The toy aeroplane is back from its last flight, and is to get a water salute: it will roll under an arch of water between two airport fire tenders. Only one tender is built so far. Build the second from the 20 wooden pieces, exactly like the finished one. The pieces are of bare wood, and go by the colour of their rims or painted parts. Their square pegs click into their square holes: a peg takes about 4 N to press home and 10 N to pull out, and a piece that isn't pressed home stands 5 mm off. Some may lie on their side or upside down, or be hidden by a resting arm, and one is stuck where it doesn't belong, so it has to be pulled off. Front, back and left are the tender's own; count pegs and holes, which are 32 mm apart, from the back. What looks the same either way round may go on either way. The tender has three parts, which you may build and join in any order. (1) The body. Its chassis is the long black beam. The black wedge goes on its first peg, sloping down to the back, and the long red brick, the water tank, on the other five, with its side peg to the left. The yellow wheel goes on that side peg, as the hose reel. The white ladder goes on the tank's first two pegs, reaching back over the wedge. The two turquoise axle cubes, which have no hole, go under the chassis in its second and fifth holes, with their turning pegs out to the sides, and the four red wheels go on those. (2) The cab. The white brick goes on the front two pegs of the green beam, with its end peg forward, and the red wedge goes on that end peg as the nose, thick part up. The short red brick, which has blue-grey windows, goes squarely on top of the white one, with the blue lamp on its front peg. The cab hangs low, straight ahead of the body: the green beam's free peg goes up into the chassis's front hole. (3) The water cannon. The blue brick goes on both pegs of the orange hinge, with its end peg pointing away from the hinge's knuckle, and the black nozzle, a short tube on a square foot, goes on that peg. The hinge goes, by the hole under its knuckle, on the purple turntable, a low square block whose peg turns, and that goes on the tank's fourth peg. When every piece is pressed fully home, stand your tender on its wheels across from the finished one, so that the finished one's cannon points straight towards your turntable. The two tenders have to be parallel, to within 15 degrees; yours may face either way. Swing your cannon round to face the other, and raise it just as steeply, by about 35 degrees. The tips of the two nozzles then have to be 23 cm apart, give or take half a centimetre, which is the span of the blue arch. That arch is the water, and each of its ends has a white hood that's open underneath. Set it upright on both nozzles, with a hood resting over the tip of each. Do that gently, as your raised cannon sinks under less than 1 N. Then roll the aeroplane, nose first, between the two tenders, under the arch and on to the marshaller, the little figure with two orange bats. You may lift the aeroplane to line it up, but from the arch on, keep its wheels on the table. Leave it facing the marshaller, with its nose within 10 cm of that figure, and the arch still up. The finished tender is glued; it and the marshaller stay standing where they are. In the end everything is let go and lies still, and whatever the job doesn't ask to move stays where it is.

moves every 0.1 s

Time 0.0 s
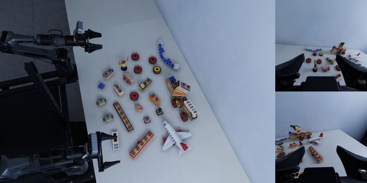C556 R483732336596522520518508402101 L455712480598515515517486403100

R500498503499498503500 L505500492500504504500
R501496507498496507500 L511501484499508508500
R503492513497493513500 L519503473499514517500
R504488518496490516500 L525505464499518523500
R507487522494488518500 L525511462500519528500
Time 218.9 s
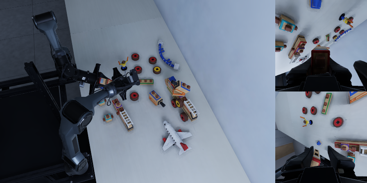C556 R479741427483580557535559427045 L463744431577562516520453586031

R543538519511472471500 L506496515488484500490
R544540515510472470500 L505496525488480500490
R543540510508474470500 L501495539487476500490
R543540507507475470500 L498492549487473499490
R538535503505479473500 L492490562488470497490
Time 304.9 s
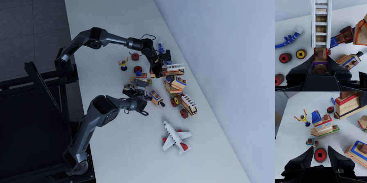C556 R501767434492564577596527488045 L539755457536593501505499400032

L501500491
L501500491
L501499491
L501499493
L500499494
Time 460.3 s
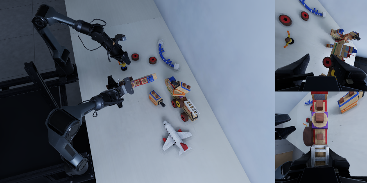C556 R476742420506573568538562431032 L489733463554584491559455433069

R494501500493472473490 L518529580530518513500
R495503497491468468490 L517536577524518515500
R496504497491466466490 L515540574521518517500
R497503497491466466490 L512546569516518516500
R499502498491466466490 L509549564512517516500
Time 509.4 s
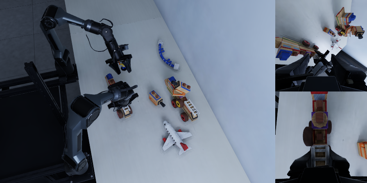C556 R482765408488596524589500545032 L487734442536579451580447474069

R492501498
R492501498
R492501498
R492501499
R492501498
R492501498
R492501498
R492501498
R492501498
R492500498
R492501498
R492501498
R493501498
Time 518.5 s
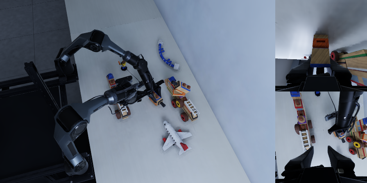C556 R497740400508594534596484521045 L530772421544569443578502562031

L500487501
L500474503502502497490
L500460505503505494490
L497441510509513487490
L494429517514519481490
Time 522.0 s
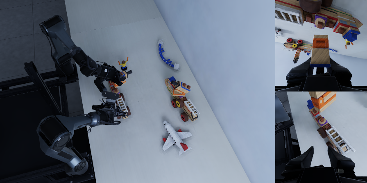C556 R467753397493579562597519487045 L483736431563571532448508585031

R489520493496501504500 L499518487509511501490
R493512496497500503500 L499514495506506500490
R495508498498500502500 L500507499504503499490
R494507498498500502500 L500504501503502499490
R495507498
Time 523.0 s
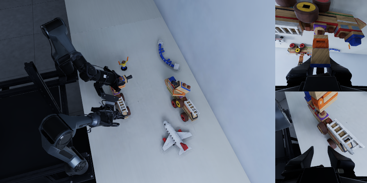C556 R466757395492580559597521485045 L482741429565569532454502589031

hold
hold
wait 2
L501502497500504501490
L501503494500509501490
L502504493500511501490
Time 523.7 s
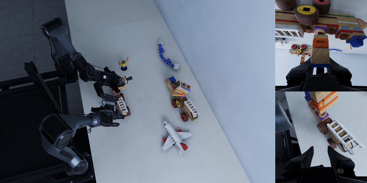C556 R466757395492580559597521485045 L482742428566570529459501591031

L502501496500507501490
L501497499499504500490
L501496501
L500496501
L500496501
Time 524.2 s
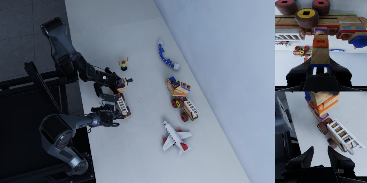C556 R466757395492580559597521485045 L482743427567570525464501593031

L500496501
L500497501
L500498501
hold
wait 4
L500501501500499501490
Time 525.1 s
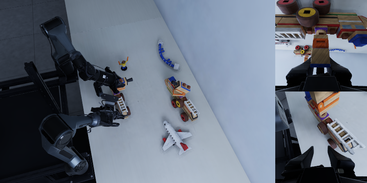C556 R466757395491580559597521486045 L482742427567570524464502593031

L500502501
L500502501
L500503499
L499505498
L499505498
L500504499
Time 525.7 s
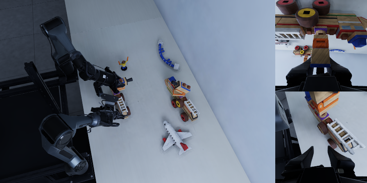C556 R466757395491580559597521486045 L482742427566571525463502593031

L500504499
L500504499
L500504498
L500504498
L500503499
L500502499
L500502499
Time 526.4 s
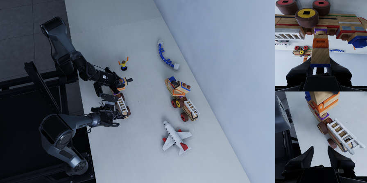C556 R466757395491580559597521486045 L482743428566571525463502593031

hold
hold
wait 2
L499506500500500501490
L497512501
L496515502500499503490
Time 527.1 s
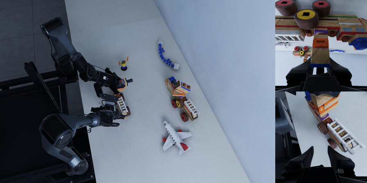C556 R466757395491580559597521486045 L482744427566571525463502593031

L494517502501498504490
L493518503501498505490
L492518503501498505490
L492516503501499505490
L493515503501499505490
L493515503501499505490
L493515503501499505490
L493515503501498505490
L493515503501498504490
L496509503500499503490
L499502503500499502490
L500498502500499501490
L501495501500499500490
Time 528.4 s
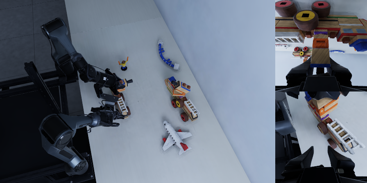C556 R466757395491580559597521486045 L482745427566571525463501593031

L501496501
L501496502
L501496502
L501496501
L501496501
L501496501
L501496501
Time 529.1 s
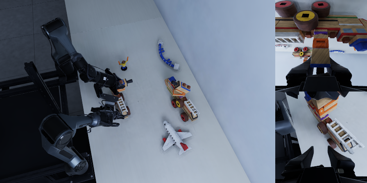C556 R466757395491580559597521486045 L482745428565571526463500593031

L501497500
L501497500
L501497500
L502497500
L502497500
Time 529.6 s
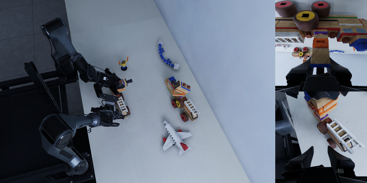C556 R466757395491580559597521486045 L482745428565571526462501593031

L501497500
L501498500
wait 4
L500502499500503500490
L500505499500505500490
L501505498500508500490
L500505497501511500490
L500505496501514500490
L500505495501516500490
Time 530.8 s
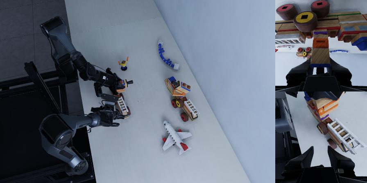C556 R466757395491580559597521486045 L483745426568571518472502596031

L500505495501517501490
L500505494501518501490
L500505494501518501490
L499505494502518500490
L498505493501518500490
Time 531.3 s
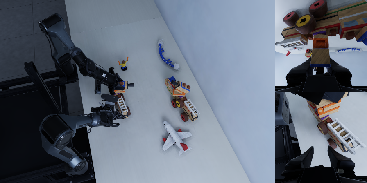C556 R466757395491580559597521486045 L483745425570571503494502600031

L497505493501518500490
L497505495501513501490
L497505497501508501490
L497505498501504501490
L497505499
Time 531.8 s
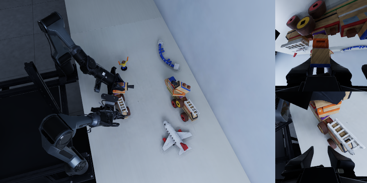C556 R466757395491580559597521486045 L483745424571571496505501600031

L496505499
L496505499
L497505500
L498504500
L498504500
L498504501
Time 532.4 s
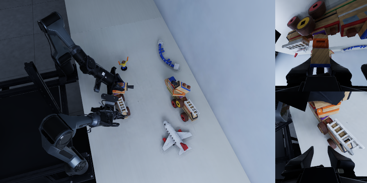C556 R466757395491580559597521486045 L483745423571571494507501600031

L498503501
L498503501
L499503501
L499503501
L499503501
L499503501
L499503501
L499502501
L499502501
L499502500
L499502500
L499502501
L499502500
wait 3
R492504495498500501500 L500500500500500500517
R484508489497499501500 L501498500500500499517
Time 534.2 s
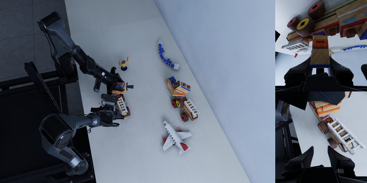C556 R465758395491580559597521486045 L483746424570571494507501600036

R475512482495498501500 L502498499500500499511
R472513477495497500500 L504494496
R478510480496497499500 L500489496
R485508483497498498500 L495484496
R494503491498499497500 L487476497
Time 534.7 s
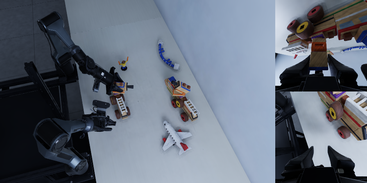C556 R453763387485584553596525489045 L481746424570572495507500600047

R500501496499500497500 L481468497
R503499499500501497500 L482461498493495498500
R504499499500501497500 L485458498487489499500
R504499499500501497500 L500456497474475499500
R504499500 L514454495463464499500
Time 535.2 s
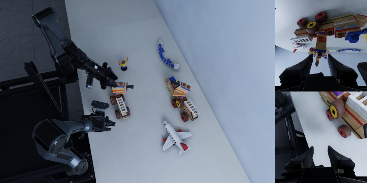C556 R453763386486584552597523488045 L475735424570572496491515598047

R503499500 L522457494456456500500
R502499500 L525461496454453501500
L523469498455452504500
L521475499455451505500
L518480500456450506500
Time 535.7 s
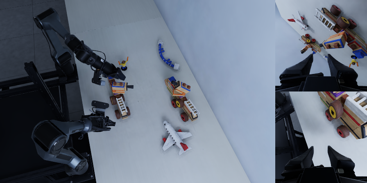C556 R454763386487584552597522488045 L483725422569573500440556557047

L516483500456450507500
L512488500458449508500
L509492499459449509500
L504496499461447511500
L501499499463447512500
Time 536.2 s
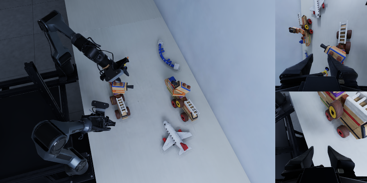C556 R454763386487585552597522488045 L488724423557582504422555471047

L497501498465445513500
L493503497467445514500
L489505497470445515500
L486506496472445516500
L490509496478455513500
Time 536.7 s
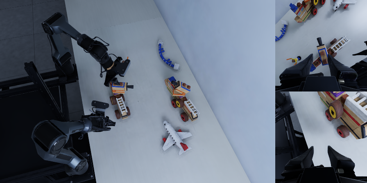C556 R454763386487585552597522488045 L483730425533594504464516408047

L494510496483465509500
L501507496490480504500
L504505497495490501500
L507500497497496498500
L507496496497498497500
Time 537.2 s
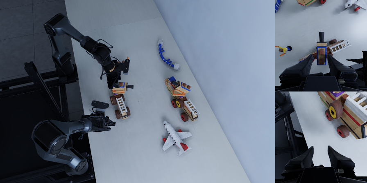C556 R454763386487585552597522488045 L481736426523597502493503400047

L507493497497499497500
L506492497498499497500
L506492497498499497500
L506492497498499497500
L506493497498500497500
L505493497
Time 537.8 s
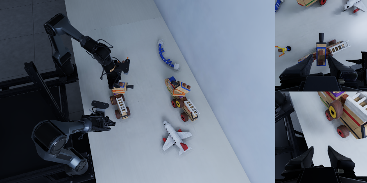C556 R454763386487585552597522488045 L481736425524597500493502400047

L504494498
L503496499
L501497500
hold
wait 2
L503506500
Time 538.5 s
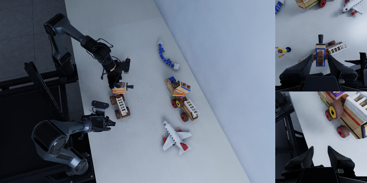C556 R454763386487585552597522488045 L482735425525597500494501400047

L506514499
L507520499
L505526500
L502525501
L500521502
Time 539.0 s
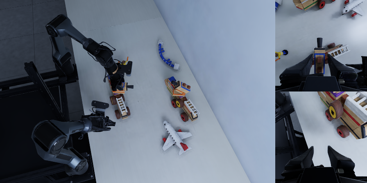C556 R454763386487585552597522488045 L485739424527596498493500400047

L499515502
L498511502
L497509502
L497509502
L496509503501500503475
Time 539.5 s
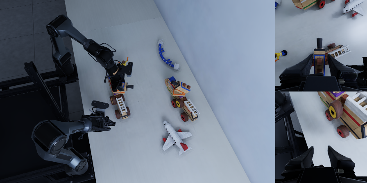C556 R454763386487585552597522488045 L486740424528596498493500400047

L496509502501500502475
L497508502501500502487
L497507502501500502491
L497507502501500502491
L497506502501500502491
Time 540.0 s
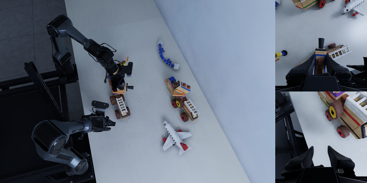C556 R454763386487585552597522488045 L486741424527596498493500400032

L497506501
L497506501
L497505501
L497505501
L497505501
L497505501
L497505501
L497505501
L497505501
L497505501
L497505501
L497505501
L497505501
L499500500499498498490
L500496499498497494490
L499495499498497490490
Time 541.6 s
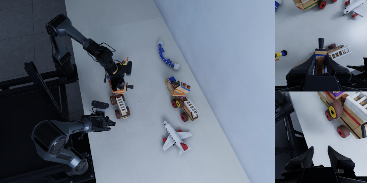C556 R454763386487585552597522488045 L486740425530595497495499400032

L498494498498498488490
L497492497498499484490
L495490496498500482490
L494489495498500481490
L493489495498500481490
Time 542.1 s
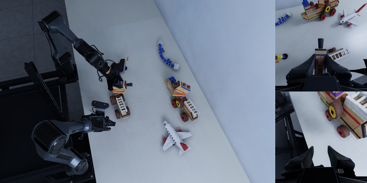C556 R454763386487585552597522488045 L484738425548587497496499400031

L493490496498500482490
L492490496498500482490
L494492496498500488490
L494492497498499487490
L493492497498500485490
